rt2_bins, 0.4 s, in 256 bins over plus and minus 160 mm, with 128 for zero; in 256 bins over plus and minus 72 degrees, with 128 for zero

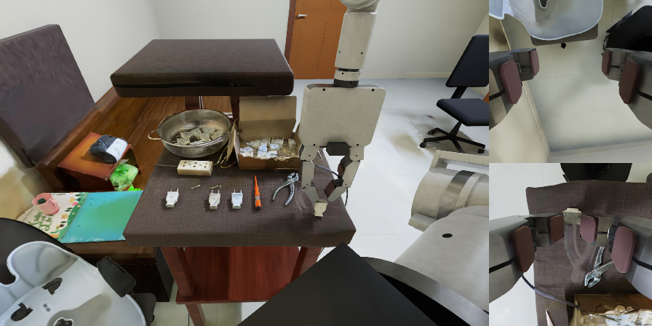R 271 -434 54, -14 10 -98, 59 81 0, 24. L 443 441 -25, -6 -1 -100, -65 -76 5, 102. Base. Head -35 40. Camera 48 -35 514, 63 -43 -65, -57 -82 0

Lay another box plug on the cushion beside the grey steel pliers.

0 142 120 122 125 124 129 197 128 128 128 128 128 128 0 128 128 128 128 128
